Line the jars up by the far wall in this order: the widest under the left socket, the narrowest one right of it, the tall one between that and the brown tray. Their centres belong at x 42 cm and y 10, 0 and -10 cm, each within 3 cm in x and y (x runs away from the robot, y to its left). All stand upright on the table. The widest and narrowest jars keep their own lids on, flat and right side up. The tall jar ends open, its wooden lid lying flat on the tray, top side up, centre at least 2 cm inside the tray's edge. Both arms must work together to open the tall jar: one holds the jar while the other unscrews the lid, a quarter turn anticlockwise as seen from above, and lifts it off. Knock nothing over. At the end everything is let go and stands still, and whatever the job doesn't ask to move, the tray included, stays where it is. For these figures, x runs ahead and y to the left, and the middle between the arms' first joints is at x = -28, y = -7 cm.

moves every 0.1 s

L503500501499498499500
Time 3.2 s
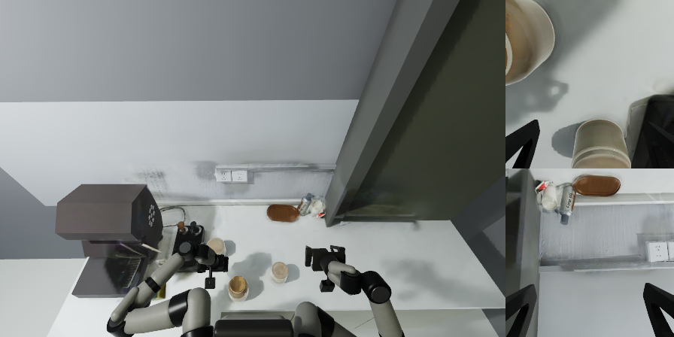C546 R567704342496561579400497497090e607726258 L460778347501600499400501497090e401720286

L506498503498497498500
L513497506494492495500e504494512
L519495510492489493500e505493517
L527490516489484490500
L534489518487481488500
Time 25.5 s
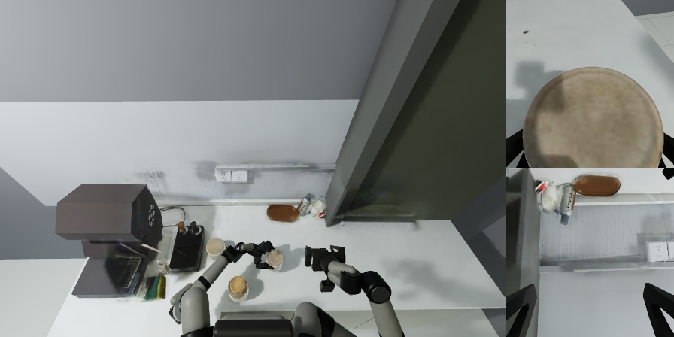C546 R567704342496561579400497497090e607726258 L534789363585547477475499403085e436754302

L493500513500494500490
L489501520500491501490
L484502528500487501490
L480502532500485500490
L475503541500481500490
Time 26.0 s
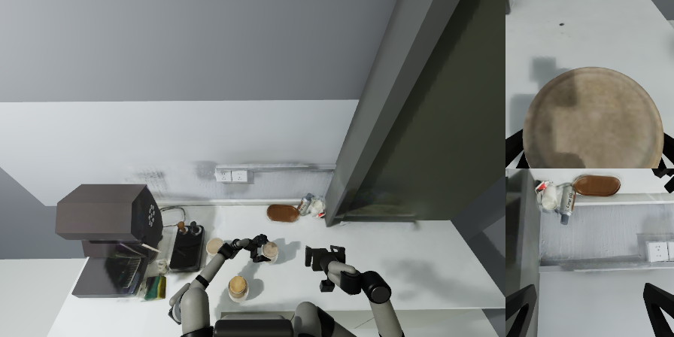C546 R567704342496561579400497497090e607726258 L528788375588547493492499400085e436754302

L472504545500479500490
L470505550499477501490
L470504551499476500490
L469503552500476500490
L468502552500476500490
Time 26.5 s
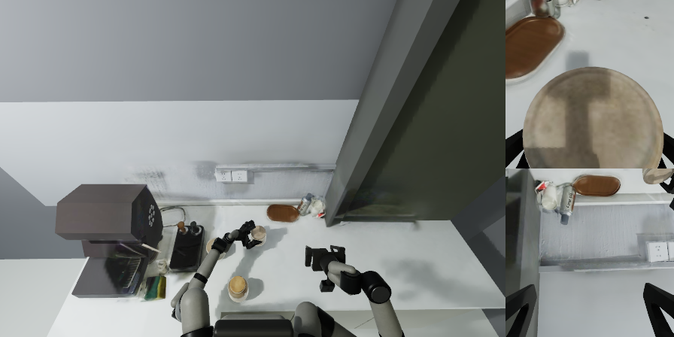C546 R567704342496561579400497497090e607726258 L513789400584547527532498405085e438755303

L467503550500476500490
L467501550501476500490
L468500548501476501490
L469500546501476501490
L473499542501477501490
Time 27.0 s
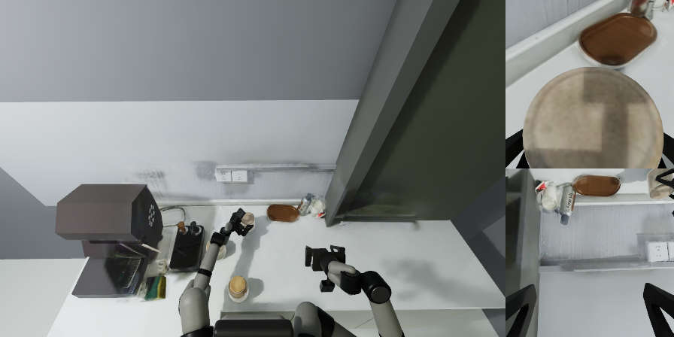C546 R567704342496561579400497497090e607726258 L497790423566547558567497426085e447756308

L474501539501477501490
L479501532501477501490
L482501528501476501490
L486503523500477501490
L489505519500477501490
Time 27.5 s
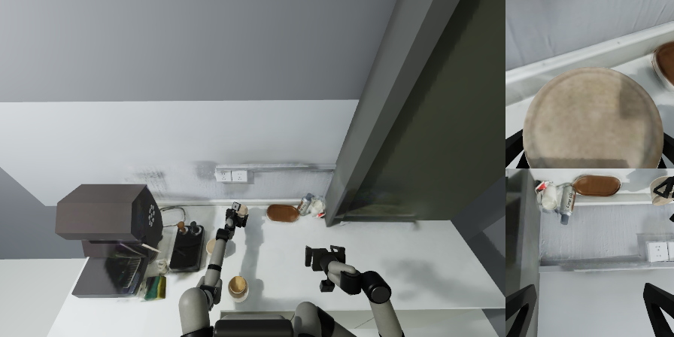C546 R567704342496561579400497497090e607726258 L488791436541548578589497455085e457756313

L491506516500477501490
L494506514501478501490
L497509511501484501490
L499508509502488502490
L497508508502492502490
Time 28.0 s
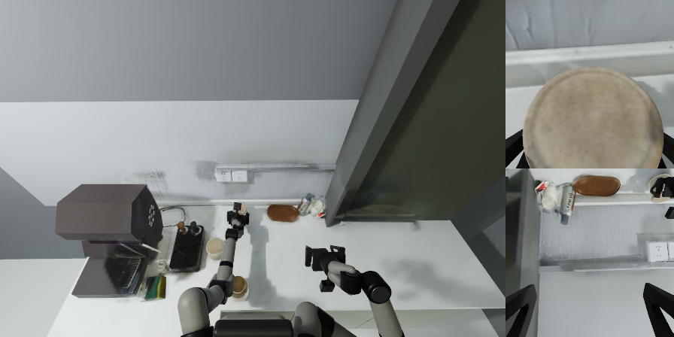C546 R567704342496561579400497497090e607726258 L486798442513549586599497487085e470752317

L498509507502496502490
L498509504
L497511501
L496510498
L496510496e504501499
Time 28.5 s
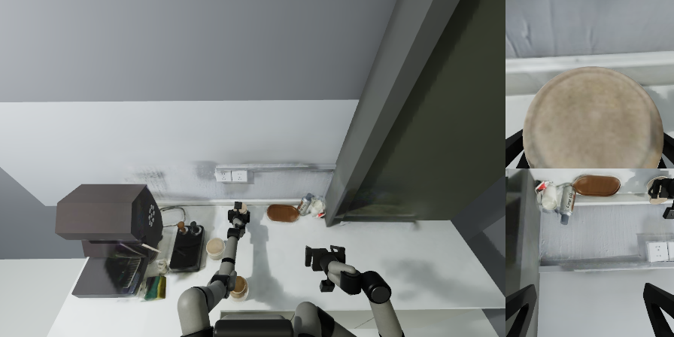C546 R567704342496561579400497497090e607726258 L486798445511547588599498489085e472748321

L496509496e504502498
L497506497
L498507497
L498506497
L498507497
L498507497
L498507497
L498508496
L498508497
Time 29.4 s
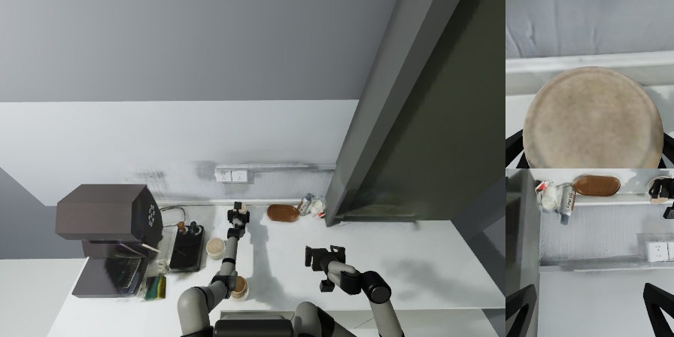C546 R567704342496561579400497497090e607726258 L486798445510547588599499489085e473749321

L498506498
L498506497
L498508496
L498507497
L498506497499500501514
L498506498499499501506
L498506497499499501505
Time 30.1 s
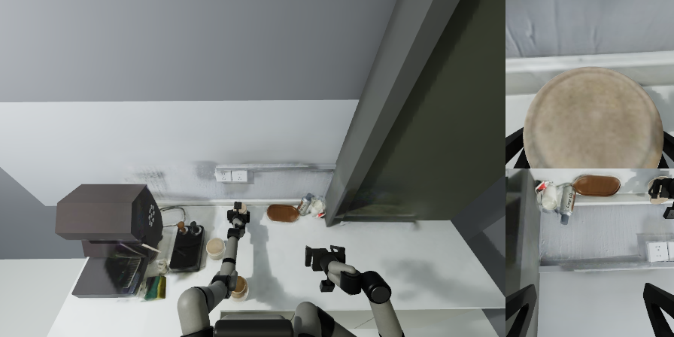C546 R567704342496561579400497497090e607726258 L486798445510547588599498490088e473749321

L498507497
L498506497
L498505498
L498505498
L497504495
L496504491
L496501487
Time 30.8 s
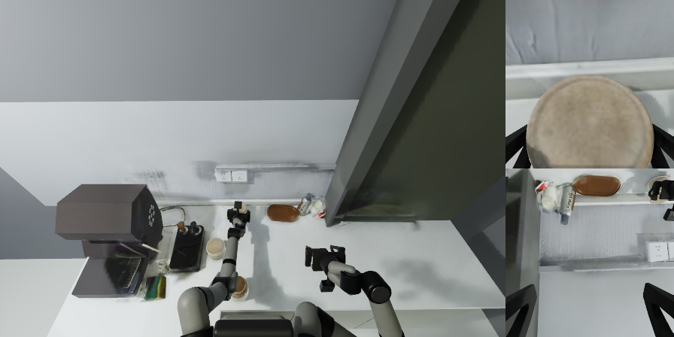C546 R567704342496561579400497497090e607726258 L486795444510545589599499489089e473751319

L495506482
L494507480497500501500
L494506481497500502500
L492502479497500502500
L492500475497500501500
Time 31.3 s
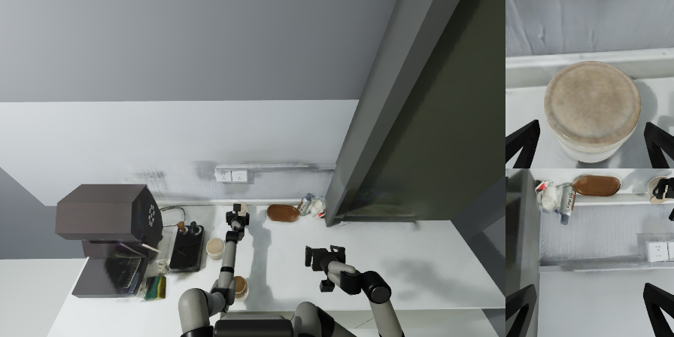C546 R567704342496561579400497497090e607726258 L485792437511546588599499489089e471759310

L487497467495500502500e494521471
L482497460493501502500e490521468
L477494454492503502500
L472493451492504503500
L468492447492506503500
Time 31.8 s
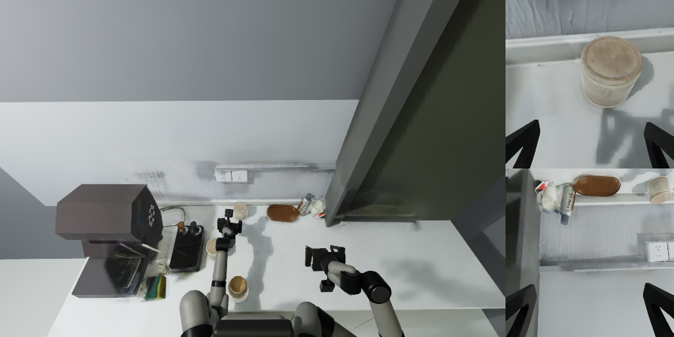C546 R567704342496561579400497497090e607726258 L475783417513554583599499484089e463767295

L467493445493509502500
L463495444495512502500
L462497443496515503500
L468504447497516502500
L472507452498515502500
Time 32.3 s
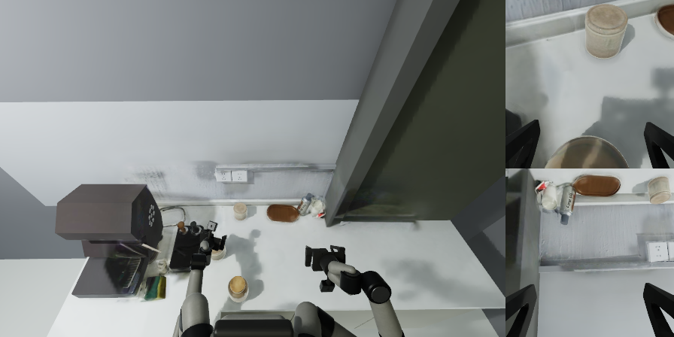C546 R567704342496561579400497497090e607726258 L458776392532557576593499462089e441768276

L480513459497511502500
L485515464496507502500
L488516470496504502500
L483519473495501505500
L485523470494500505500
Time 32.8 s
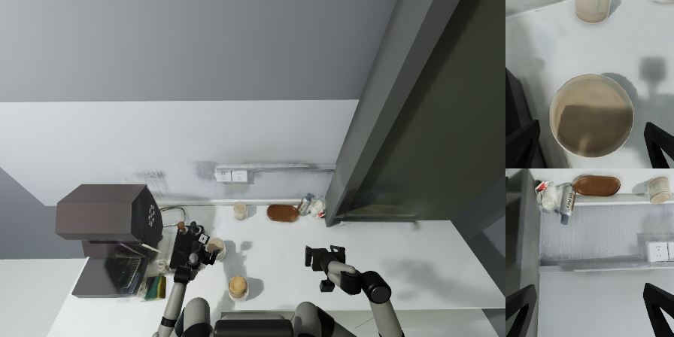C546 R567704342496561579400497497090e607726258 L451781377537562569589498454089e424759261

L484526467493499505500
L485526468493499505500
L488523472494500505500
L491517480496500504500
L493513487497500503500
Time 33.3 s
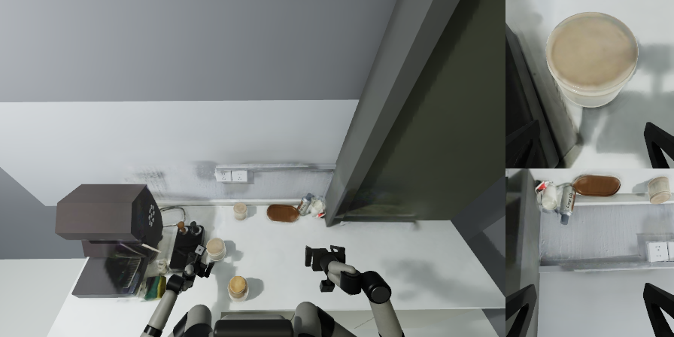C546 R567704342496561579400497497090e607726258 L446790365533569564589499455089e412747252

L496507493
L498503497
L498502500
L497502500
L497503500
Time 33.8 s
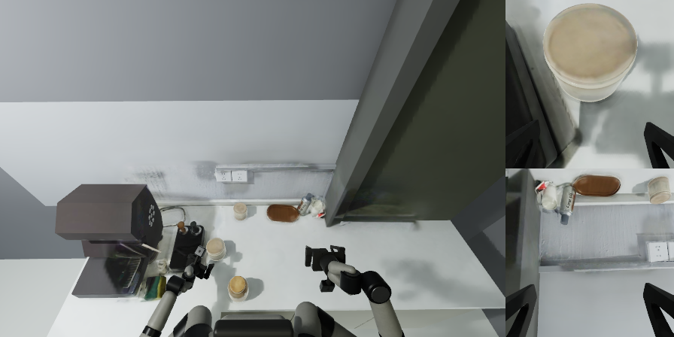C546 R567704342496561579400497497090e607726258 L445790364533570563589499455089e411746252

L497503500
L497502500
L497502500
L497503499
L497503499
L497503499
L497502500
L497502500
L498502500
L498502500
L499504502
L499506504
L502512509
L501513516
L504514522
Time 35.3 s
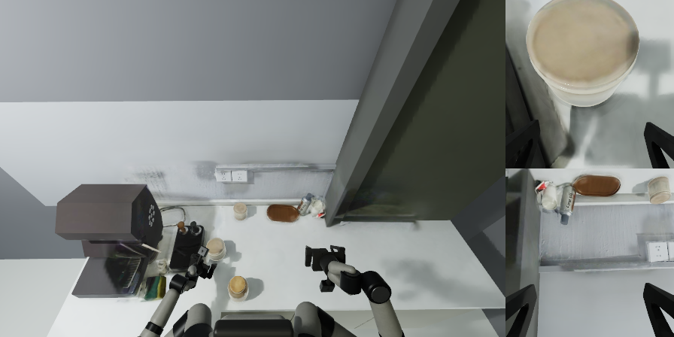C546 R567704342496561579400497497090e607726258 L449796366534571562589497454089e411746256

L505512528e492494534
L504506527e494494532
L500502524
L500499521
L502500518501498501500
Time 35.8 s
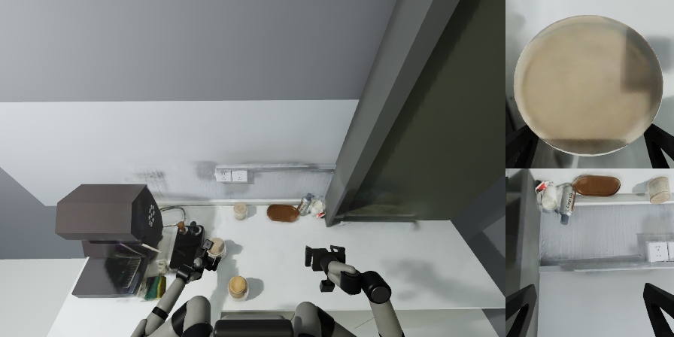C546 R567704342496561579400497497090e607726258 L452799377534570563589498454089e410746269

L500500518501497501500
L500501518500496501500
L500501521500495502500
L500501525500494502500
L501500532500493501500
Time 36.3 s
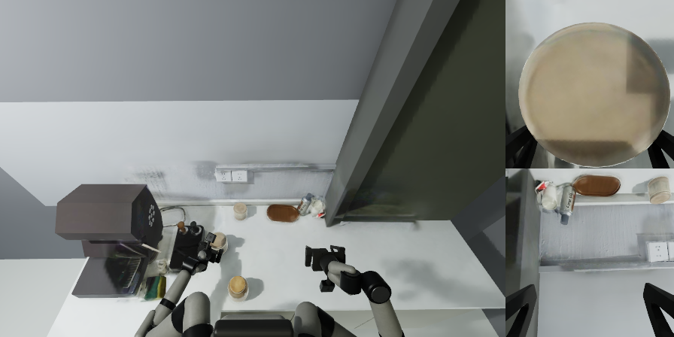C546 R567704342496561579400497497090e607726258 L454799387529570565592498461089e415750278

L502500538500492501500
L504499546500492501500
L505498550500491501500
L504496552501492501500
L505496553501493501500e536501543
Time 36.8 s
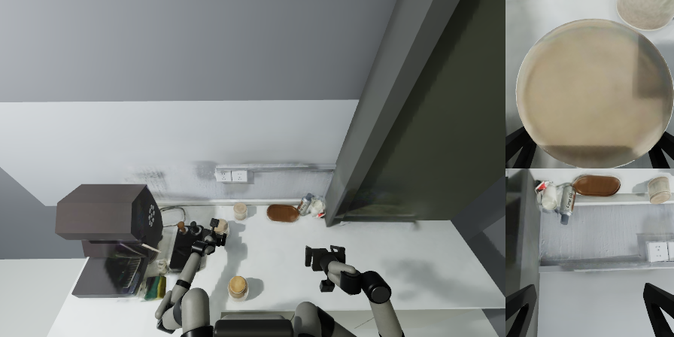C546 R567704342496561579400497497090e607726258 L456800407521570568596498473089e426753295

L504497552501496501500e534494544
L506498550
L502496545500499500500
L502495540
L505495532
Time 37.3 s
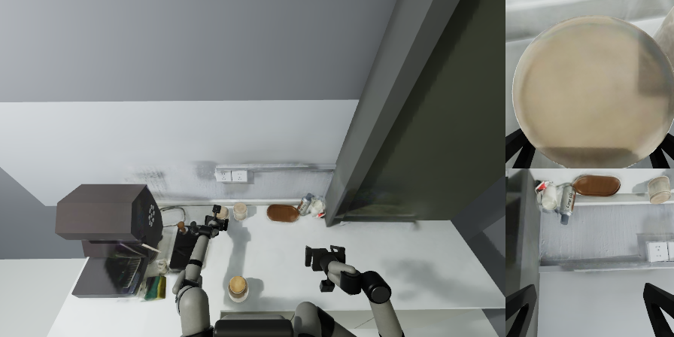C546 R567704342496561579400497497090e607726258 L456801431516571569598499478089e440746316

L504496526501500500500
L501497518
L500497512
L500498506
L499499503
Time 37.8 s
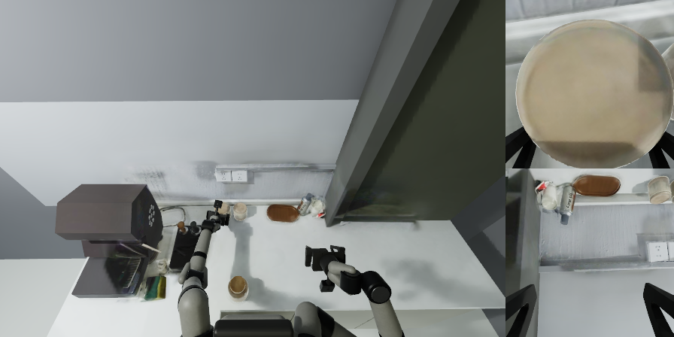C546 R567704342496561579400497497090e607726258 L457800437516570569598498479089e445740322

hold
hold
hold
L498498497
L497496493
L496494487
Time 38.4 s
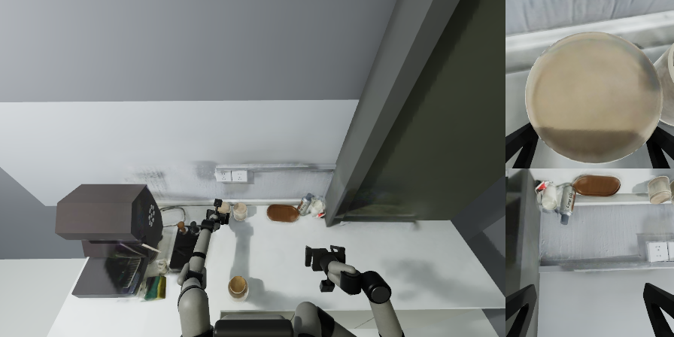C546 R567704342496561579400497497090e607726258 L457795438517568571597499478090e443741321

L493497480
L493500470497501503500
L494500464496502504500
L501500462495507506500
L508502462494511508500
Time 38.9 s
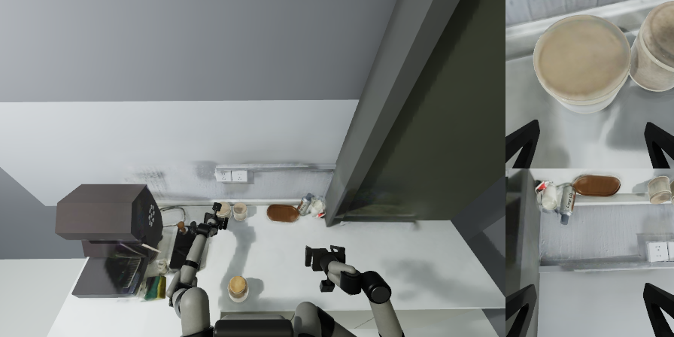C546 R567704342496561579400497497090e607726258 L457790425518571568596504471090e432745310

L509504454494518507500
L506505447493523505500
L494508438493526504500
L488508434493528502500
L485508432494529500500
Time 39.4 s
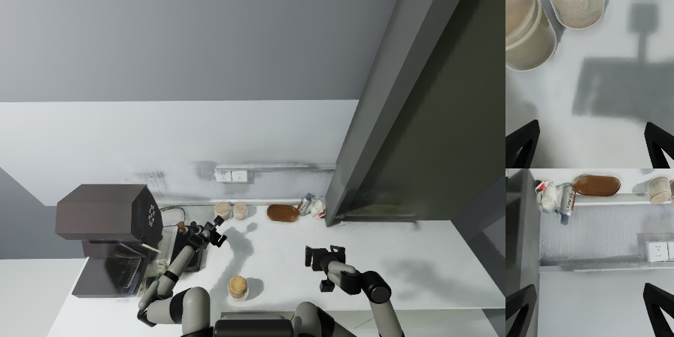C546 R567704342496561579400497497090e607726258 L460789399542576550573504432090e412735296

L484507431495528499500
L485508432495525497500e467459462
L485507434496523497500e474455469
L491509437496519496500
L494510439496516495500
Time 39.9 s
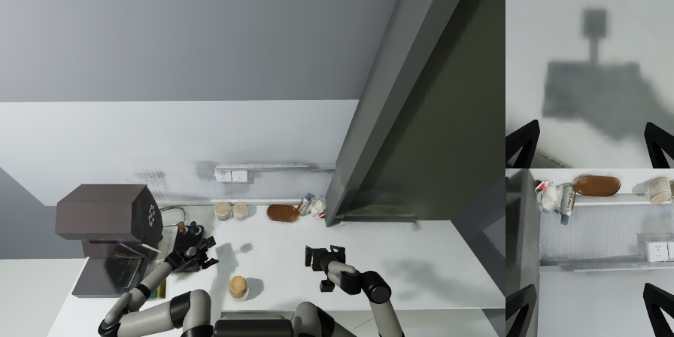C546 R567704342496561579400497497090e607726258 L456789372562573528542498409090e398715282

L498508443499511494500
L502507444501508493500
L509509442502503490500
L513508443503499488500
L516506447504497488500
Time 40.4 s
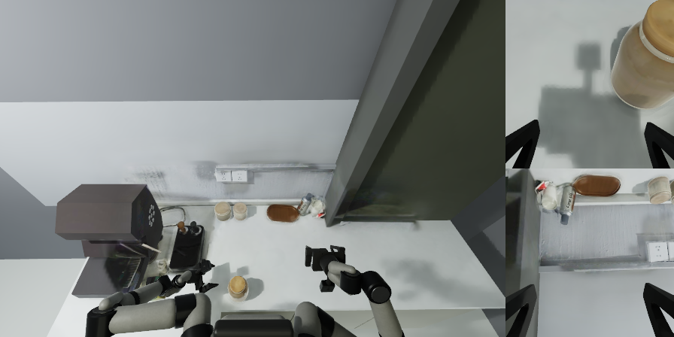C546 R567704342496561579400497497090e607726258 L461790343578558524531498405090e398695282

L515506452505497488500
L513505461504497490500
L510505468502497492500
L506504479501498495500
L504503486501498497500
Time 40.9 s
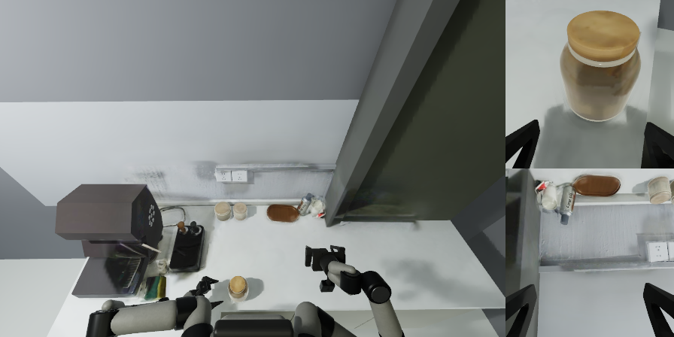C546 R567704342496561579400497497090e607726258 L467791328585544530533500406090e398697281

L500503493
L499503496
L499502498
L499502498
L499502498
L499502498
L499502498
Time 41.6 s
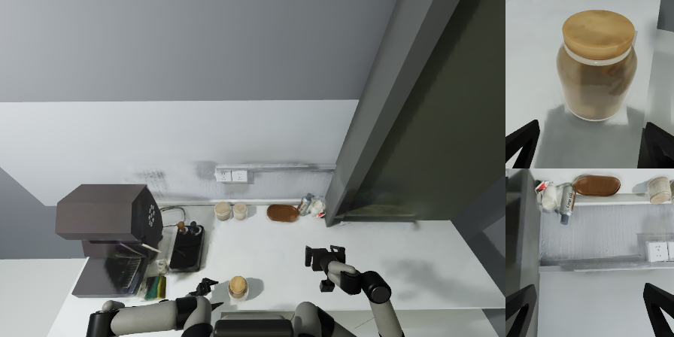C546 R567704342496561579400497497090e607726258 L467791327585543531534500406090e398698281

L499502498
L499502499
L499501499
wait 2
R500501503500500502500 L502502501
R500501506500500504500 L505503501
R500503513500500510500 L512507503
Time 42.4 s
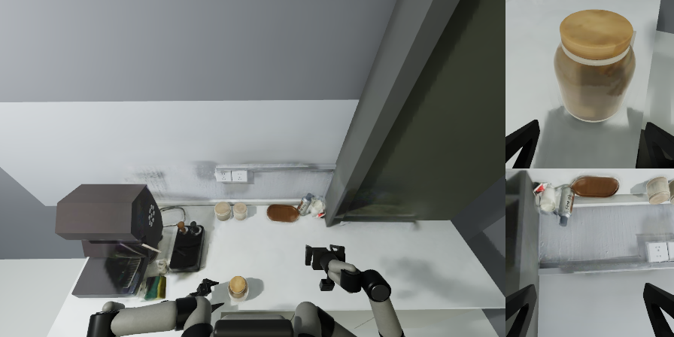C546 R567705344494562579400494497090e607726258 L468792326585543531535500406090e398700280

R500503518501500514500 L517511505
R501505526502500520500 L525512507
R500505531503499524500e498508497 L529514507
R501507538502500529500e499506497 L526511507
R502510542501500532500 L522506505
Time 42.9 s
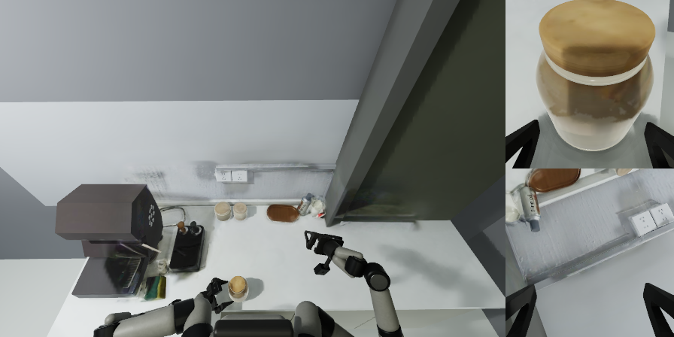C546 R566708360469552580411454495090e606731258 L479798330584543532536500407090e397712275

R502515542497502533500 L517502505
R503512538495505532500 L514500504
R505516533489510530500 L512500504
R503521528485512527500 L512500503
R502524521481513525500 L511500503
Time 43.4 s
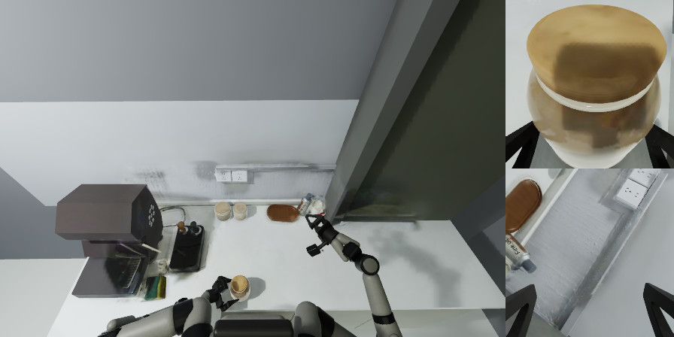C546 R568716377455543578449416516090e608731261 L485799332585543532536500407090e398718273

R503526518478514524500 L509500502
R502527515477514523500e506489505 L505500502e502500505
R501526514477514522500e507487507 L503499500e502497506
R500529512476513521500 L499498505
R501529512476514522500 L499497508
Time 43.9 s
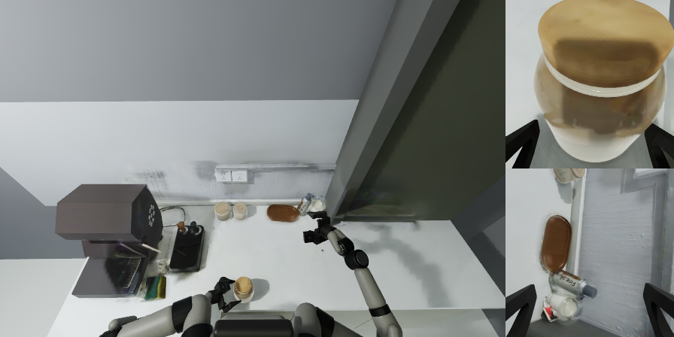C546 R569730384453554570495419559090e610727264 L487800331585543531535498406090e399719274

R500525512477514522500 L500498504501501500478
R500522512478514522500 L500499503500501500478
R499521513478515522500 L499499503500500500487
R498520514479516522500e507474521 L500499502
R493519516480517521500 L500499502
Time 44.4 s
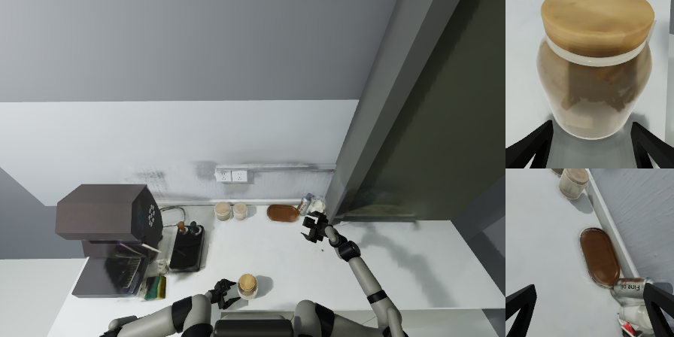C546 R567743390445559560541457580090e613717274 L487799331585543531535498406066e399719274

R491522517480518520500 L500499502
R484519517483517517500 L500499502e501496505
R483511520487516514500 L500499502e501496506
R482502519492512509500 L499497505
R487505517493510506500 L498496508
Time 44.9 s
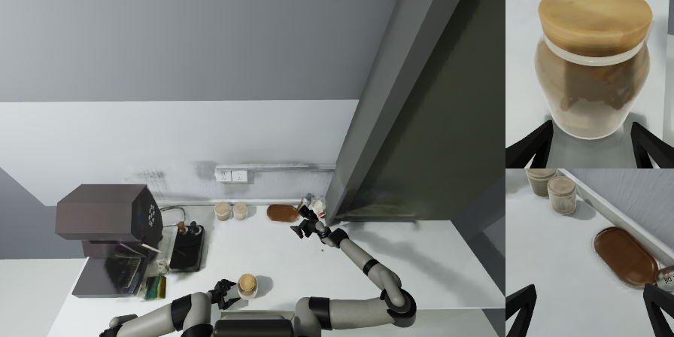C546 R558749398444558559569493572090e611690291 L487799331585543530535497406066e399718275

R490509509495507505500 L499499504
R496517501494505503500 L499499503
R498507501497502502500 L500499502
R500499503 L500499502
R500497502 L500499502
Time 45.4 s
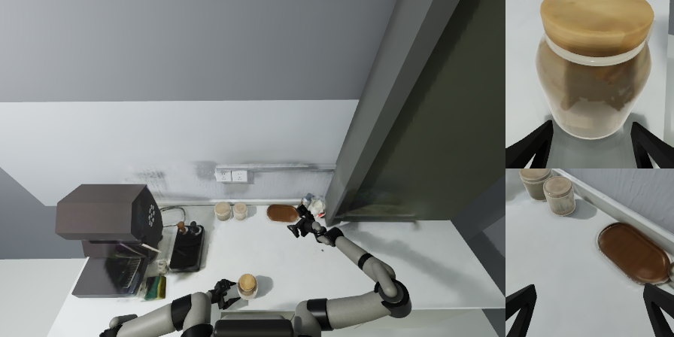C546 R556754399445560559574501568090e609688295 L487799331585543530535497406066e399718275

R500498502 L500499502
R500498502 L500499503
R500498502 L500499502
R500497502 L499499502
R499497501 L499499502
R499498501 L499499502
R499498501 L499499502
R499498501
R499498501
R499498501
R499498501
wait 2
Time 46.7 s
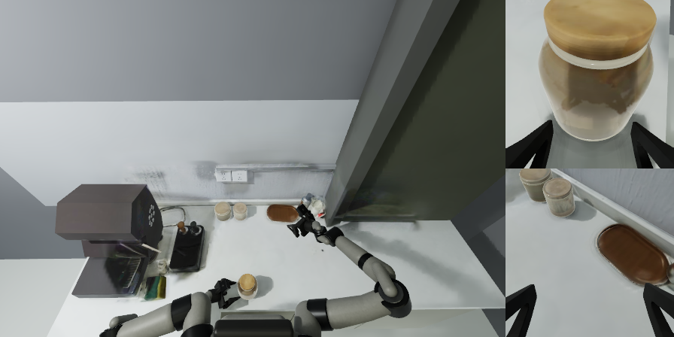C546 R556754399445559559574501568090e609688295 L487799332585543531535498406066e399718275

hold
L500501500500500500523
L500501500500500500523
L500500499500500500514
hold
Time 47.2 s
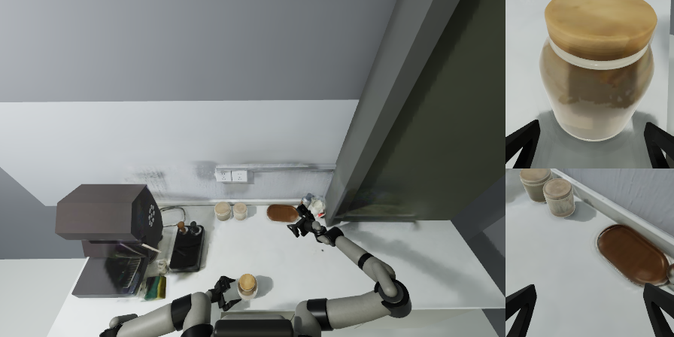C546 R556753399445559559574501568090e609688295 L487799332585543531535498406089e399718275

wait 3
L501501500500501500500
L503501500500502500500
L506500502500505500500
L510500503500508500500
L510501505500508501500
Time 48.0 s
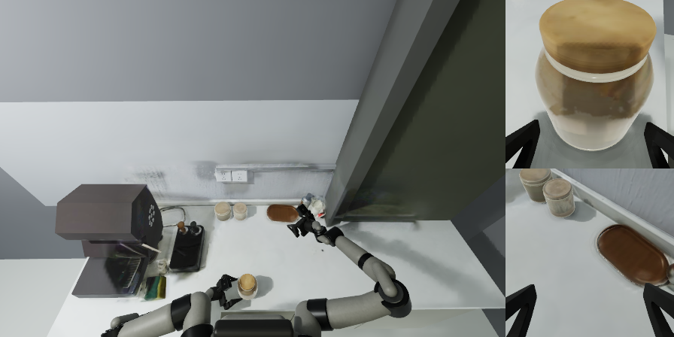C546 R556753399445559559574501568090e609688295 L490799333587542526529498404089e400720275

L511501504500508501500
L510501503500505500500
L509501503
L509502501
L509501500e503504505
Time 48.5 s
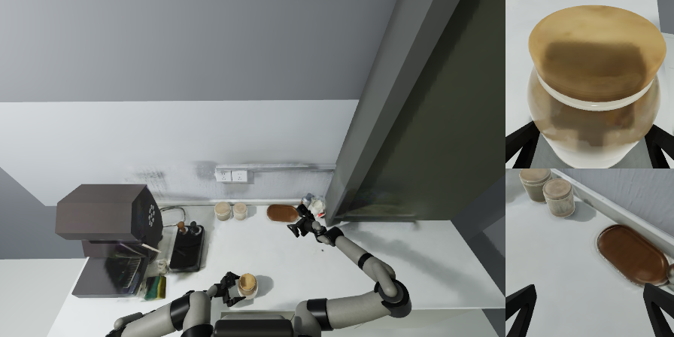C546 R556753399445559559574501568090e609688295 L494799334588542521524499403089e401724276

L508500500e503502505
L506500501
L503501502
L501501501
hold
